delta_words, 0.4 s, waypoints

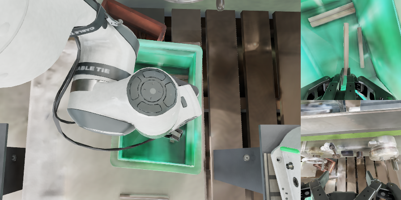R 486 342 345, -2 87 49, 100 4 -4, 89. L 52 747 63, 9 99 -6, 90 -11 -43, 12. Camera 809, 5 98 18, 100 -5 0

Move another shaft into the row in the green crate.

L left 20 up 11 away 53 tipaway 8 cw 30 tipleft 10 close 12
